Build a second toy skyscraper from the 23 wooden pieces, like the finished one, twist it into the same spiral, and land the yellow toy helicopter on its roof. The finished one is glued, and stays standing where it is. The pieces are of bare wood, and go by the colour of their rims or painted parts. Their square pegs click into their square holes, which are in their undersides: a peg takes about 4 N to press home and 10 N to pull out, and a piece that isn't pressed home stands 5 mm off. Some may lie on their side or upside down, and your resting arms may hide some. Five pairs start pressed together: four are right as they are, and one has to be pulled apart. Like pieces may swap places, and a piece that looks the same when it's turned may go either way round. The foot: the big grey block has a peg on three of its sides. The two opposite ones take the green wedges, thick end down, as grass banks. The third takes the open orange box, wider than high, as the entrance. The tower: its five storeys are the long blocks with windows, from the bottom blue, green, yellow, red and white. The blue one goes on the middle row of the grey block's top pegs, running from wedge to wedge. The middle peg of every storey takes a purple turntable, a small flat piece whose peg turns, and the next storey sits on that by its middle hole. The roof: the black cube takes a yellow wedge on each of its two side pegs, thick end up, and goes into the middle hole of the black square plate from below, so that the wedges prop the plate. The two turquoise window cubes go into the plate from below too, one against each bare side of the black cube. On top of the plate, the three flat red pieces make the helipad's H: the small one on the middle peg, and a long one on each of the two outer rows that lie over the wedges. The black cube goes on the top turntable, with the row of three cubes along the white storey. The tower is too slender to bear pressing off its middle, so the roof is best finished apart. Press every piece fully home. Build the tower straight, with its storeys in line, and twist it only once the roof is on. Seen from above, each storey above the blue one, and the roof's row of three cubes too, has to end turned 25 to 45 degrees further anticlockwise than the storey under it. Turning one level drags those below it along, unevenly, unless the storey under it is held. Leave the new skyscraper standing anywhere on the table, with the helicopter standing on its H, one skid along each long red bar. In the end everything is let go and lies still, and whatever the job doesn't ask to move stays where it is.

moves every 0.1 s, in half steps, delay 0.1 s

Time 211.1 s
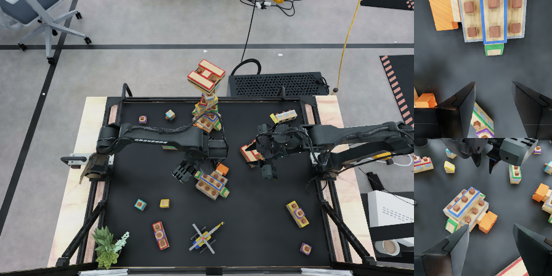C566 R534705323424565500500500600045 L481723327496600506436502423038

L380474562509516509500
L398484545507512508500
L434494525505508507500
L475496509
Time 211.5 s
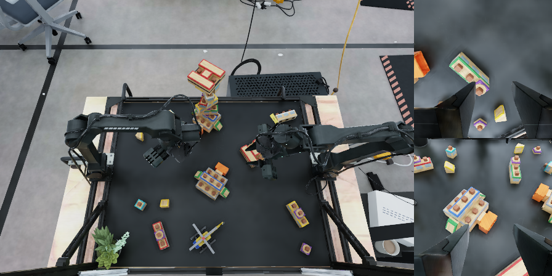C566 R534705323424565500500500600045 L461718337491599511429501430038

L495498502
hold
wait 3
L489510519504496502500
L459536562512484511500
